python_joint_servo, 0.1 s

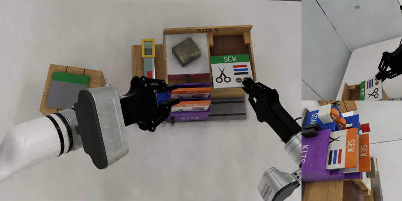R joints -9 99 -110 -91 -58 -22 -2, 420 -170 170, 80 53 -28, 28 9 96, 6. L joints -49 -62 149 121 -17 -20 -31, 361 -13 271, 45 -74 -50, -87 -22 -45, 18. Camera 165 10 905, 28 1 -96, 5 -100 0
right.servo_j([-0.161, 1.729, -1.923, -1.586, -1.004, -0.386, -0.031])
right.gripper.move(0.006)
left.servo_j([-0.856, -1.078, 2.595, 2.119, -0.303, -0.349, -0.538])
left.gripper.move(0.018)

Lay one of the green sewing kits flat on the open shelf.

right.servo_j([-0.167, 1.830, -1.823, -1.456, -0.945, -0.548, -0.173])
right.gripper.move(0.000)
